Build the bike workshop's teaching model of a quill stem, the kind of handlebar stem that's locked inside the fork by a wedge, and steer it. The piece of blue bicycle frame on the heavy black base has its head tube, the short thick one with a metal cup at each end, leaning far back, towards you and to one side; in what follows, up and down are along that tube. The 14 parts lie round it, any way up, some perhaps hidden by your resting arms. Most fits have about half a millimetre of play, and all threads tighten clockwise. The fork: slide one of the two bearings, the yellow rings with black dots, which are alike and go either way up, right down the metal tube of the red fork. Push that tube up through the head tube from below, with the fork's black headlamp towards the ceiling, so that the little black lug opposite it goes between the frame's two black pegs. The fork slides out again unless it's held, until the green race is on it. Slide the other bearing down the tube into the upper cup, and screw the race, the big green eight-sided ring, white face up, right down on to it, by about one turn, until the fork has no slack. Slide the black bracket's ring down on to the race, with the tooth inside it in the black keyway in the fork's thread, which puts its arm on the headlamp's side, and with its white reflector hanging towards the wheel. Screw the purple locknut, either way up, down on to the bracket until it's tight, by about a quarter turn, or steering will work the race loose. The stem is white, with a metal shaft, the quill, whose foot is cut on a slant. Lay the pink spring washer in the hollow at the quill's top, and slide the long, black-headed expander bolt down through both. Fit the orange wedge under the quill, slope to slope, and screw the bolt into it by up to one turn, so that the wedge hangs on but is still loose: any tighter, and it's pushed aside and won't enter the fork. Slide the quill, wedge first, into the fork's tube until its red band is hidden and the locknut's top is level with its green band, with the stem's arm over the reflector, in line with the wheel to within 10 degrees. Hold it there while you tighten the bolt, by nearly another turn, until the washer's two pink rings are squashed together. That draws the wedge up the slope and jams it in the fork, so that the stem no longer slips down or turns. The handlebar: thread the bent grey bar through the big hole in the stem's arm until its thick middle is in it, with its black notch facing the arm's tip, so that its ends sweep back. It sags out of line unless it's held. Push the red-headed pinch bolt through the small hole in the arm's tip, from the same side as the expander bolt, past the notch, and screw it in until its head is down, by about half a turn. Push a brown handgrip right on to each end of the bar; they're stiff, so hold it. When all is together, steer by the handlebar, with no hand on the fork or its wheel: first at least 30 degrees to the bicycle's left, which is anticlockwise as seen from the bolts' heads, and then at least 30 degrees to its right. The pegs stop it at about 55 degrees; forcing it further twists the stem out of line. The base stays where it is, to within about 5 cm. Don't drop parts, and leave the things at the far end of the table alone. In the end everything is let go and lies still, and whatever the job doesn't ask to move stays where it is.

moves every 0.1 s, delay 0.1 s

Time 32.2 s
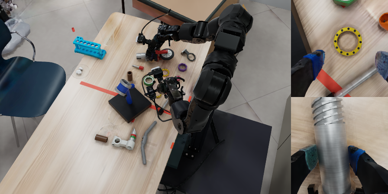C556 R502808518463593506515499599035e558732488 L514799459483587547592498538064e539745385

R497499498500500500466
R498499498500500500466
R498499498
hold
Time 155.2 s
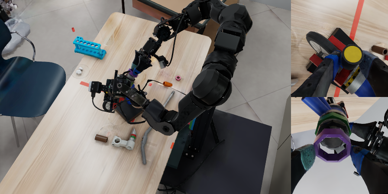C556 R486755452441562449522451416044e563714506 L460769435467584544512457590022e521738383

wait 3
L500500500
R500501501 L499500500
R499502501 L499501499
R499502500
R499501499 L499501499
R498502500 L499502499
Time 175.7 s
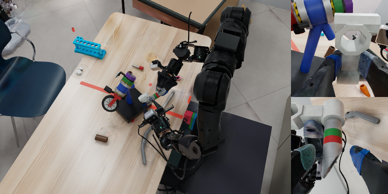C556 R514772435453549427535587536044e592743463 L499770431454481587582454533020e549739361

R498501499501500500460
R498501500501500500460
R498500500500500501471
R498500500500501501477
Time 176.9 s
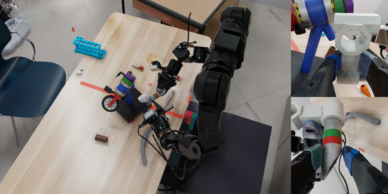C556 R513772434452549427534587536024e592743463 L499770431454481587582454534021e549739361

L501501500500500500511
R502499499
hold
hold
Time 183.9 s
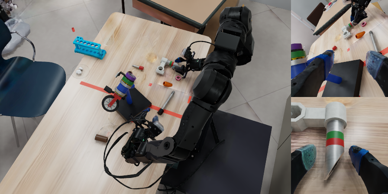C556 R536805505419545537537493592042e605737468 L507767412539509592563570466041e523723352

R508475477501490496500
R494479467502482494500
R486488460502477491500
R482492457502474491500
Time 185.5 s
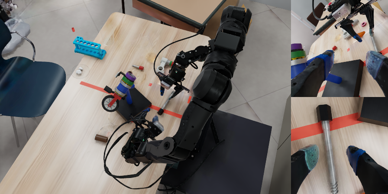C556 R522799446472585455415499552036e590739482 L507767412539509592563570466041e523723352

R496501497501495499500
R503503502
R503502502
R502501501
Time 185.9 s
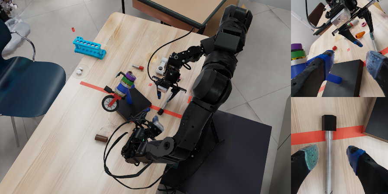C556 R520798445474585454412499548036e584739483 L507767412539509592563570466041e523723352

R502501501
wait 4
R504509499501501500500
R507515498501502499500
R509516496
R503508496e495496509
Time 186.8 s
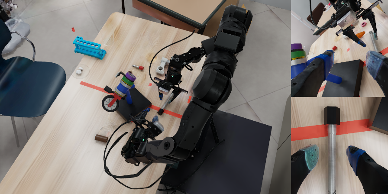C556 R523803445475586456413500549036e584739483 L507767412539509592563570466041e523723352

R499506496e491495511
R496507500
R496508500
R497507498
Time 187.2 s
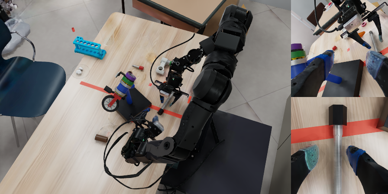C556 R524807444476586455413501549036e582738485 L507767412539509592563570466041e523723352

R496504496e491498505
R495504496e489497506
R496505499
R497504501
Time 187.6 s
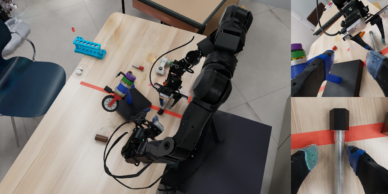C556 R523809442475585454413501549035e579738486 L507767412539509592563570466041e523723352

R497502500
R499502500
R500502501501501500465e495497505
R500501501501501500465e496497505
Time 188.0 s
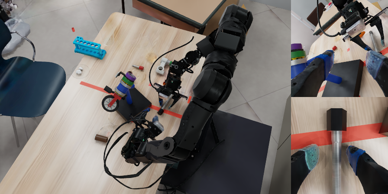C556 R522809442473585454414500551020e578738486 L507767412539509592563570466041e523723352

R501502502501499500480
R500501502501500500489
R500501501501501500489
R500501501500501500489
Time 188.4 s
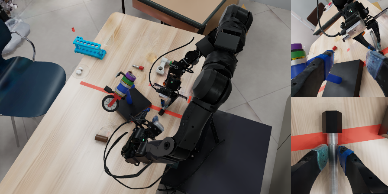C556 R522809442474585454413500550012e578738487 L507767412539509592563570466041e523723352

hold
hold
hold
hold
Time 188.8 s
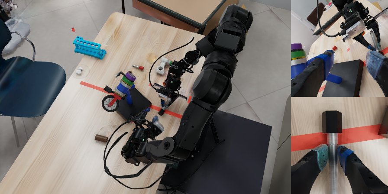C556 R522809442474585454413500550012e578737487 L507767412539509592563570466041e523724352

R500485501 L508509513500502502500
R500471501 L517518526500503505500
R501458500500499512490 L524522535501505505500
R503453500500498522490 L524522534500505504500
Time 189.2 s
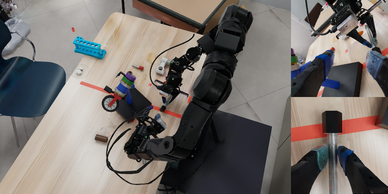C556 R522801445470586458414494550012e583734491 L512773420542512590558573463041e524727356

R513454502500497525490 L522521534500504504500
R512452502500497527490 L521521533500504504500
R507469498499498516490 L513513519500502502500
R502487494497499505490 L504504506
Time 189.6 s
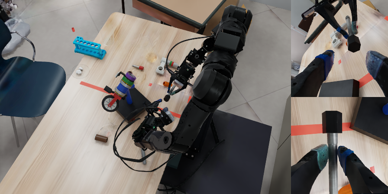C556 R528787448448575460418467547012e593726498 L521780433547513587552575460041e524732362

R497494495497500502490 L498501499
R496494495497499502490 L498501499
R496494496498499502490 L499501499
R496494496
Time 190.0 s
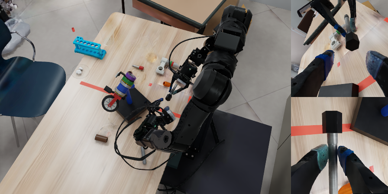C556 R528787447447574459418467547012e594725499 L521780433546514588552575460041e525733363

R497496497
R498497498
R499498498
hold
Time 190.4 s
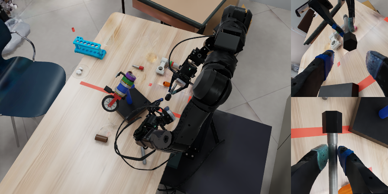C556 R527786447446574459418467547012e594725499 L521780433546514588552576460041e525733363

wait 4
L502503507501499501500
L505505514502498502500
L505503511
L506502510
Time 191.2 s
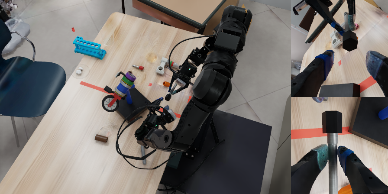C556 R527786447446573459418467547012e594725499 L521782435544513589552577463041e525734364

L505503511
L507501513
L505501508
L505501507
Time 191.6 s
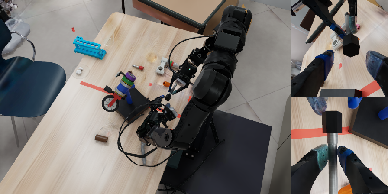C556 R527786447446573459418467547012e594725499 L522783438543514589552577463041e526735366

L505500508
L506500509
L505501507
L506500507
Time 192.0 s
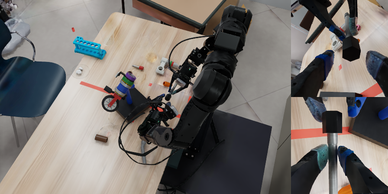C556 R527786447446573459418467547012e594725499 L523783441543514589551577463041e526736367

L505500507
L504500505
L504499504
L503499503501501499460
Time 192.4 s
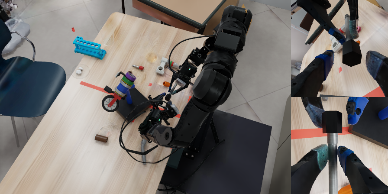C556 R527786447446573459418467547012e594725499 L524783442543514589552577463041e526736367

L503500502501501499460
L502500502501500500475
L501499502501500500480
L502499502501501500480
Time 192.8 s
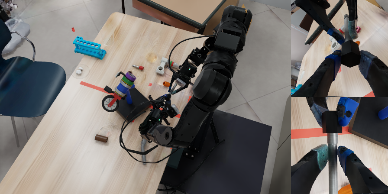C556 R527786447446573459418466547012e594725499 L524784442543514589552577463021e526736368

L501499501501500500480
L501499502
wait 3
R500500499499500500520
R500500499499500500520
R500500501500500500514
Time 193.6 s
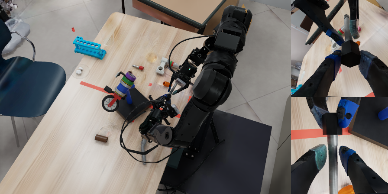C556 R527785446446572457418467547029e594725499 L524783443543513589552578464021e526737368

R501502503 L499501498
R500502503 L499501498
R500501502 L499501498
hold
R506493506
R511486510
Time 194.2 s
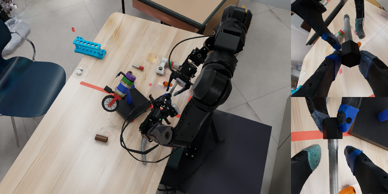C556 R527784447446572458418466547030e595723500 L524783443543513589552578464021e526737368

R517485514503501497500
R521488516504501495500
R517507519509502489506
R514525521514503483506
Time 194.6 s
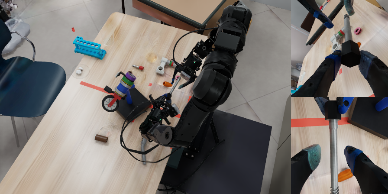C556 R533781453450578463417469546031e597718503 L524783443543513589552578464021e526737368

R509529520515502483508
R507528523515502483506
R508525526516501482507
R507522528516500482505
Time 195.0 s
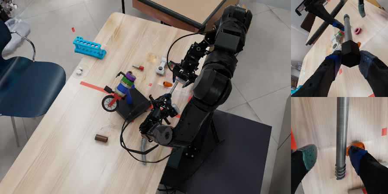C556 R538791463471594485412480544041e593722501 L524783443543513589552578464021e526737368

R506518531517499483505
R506514534518499483500
R505508537520499481500
R503503539521499480500
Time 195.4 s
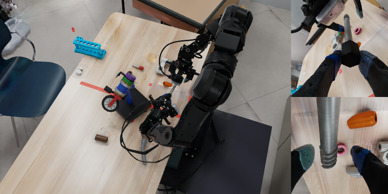C556 R541798479500599514408494539046e585728499 L524783443543513589552578464021e526737368

R500501522512499489500
R499501506503500497500e491498502
R502502499e495497503
hold
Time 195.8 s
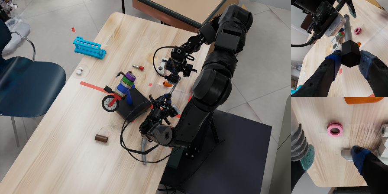C556 R541798484509597524407499537046e580730497 L524783443543513589552578464021e526737368

R502501501
hold
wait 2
L499497498
L498494495501499501490
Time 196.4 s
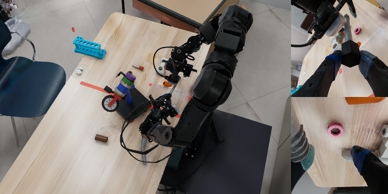C556 R541798485509597524407500537046e580729498 L524783443543513589552578464021e527736367

L495478483506495505490
Re492492507 L491462473511492508490
R501500502e490491508 L491448472516491511490
R502500506503498499500 L491438481521490513490
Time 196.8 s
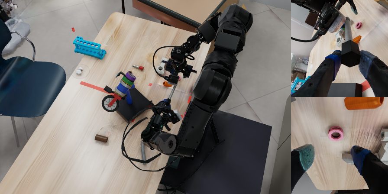C556 R540798482508598521408499538046e578728499 L523778432535514592547583469022e529731356

R507501511505499497500 L493432491525489515490
R511502519508500496500 L492429496527488518477
R512502521508500496500 L494432516529489520474
R506502502 L502449529523492520473
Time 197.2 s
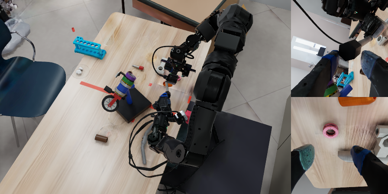C556 R541798486510596526407499538046e577727500 L519751429519488597523597508027e535725347

R498500496 L505472541517496515473e515532523
R497499496 L501483551515498513474e514543539
R498499498 L497492533509498506490
R498499499 L497497511503499502490
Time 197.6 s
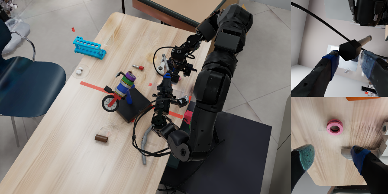C556 R541798486510596526407499538046e577727500 L522744445520472594507596527027e538732353

L496500501
L498499501
L498498501
L498498501
hold
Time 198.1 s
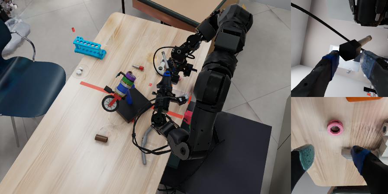C556 R541798485510596525407499537046e577727500 L522744445519473594506596526027e538734355

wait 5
R500509501
R500515503
R502516505
R504512504
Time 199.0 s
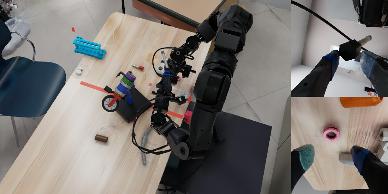C556 R540802486508597524407498537046e577728499 L521744445519473594506596527027e538734355

R503510502
R503510502
R504510502
R504509503
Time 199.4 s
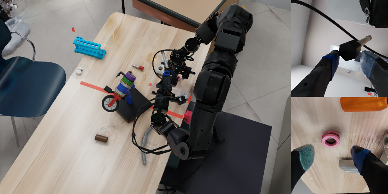C556 R540805486508597524407499537046e576728498 L521744445519473594506596527027e538734355

R503507502
R503506502
R503507501
R503506502
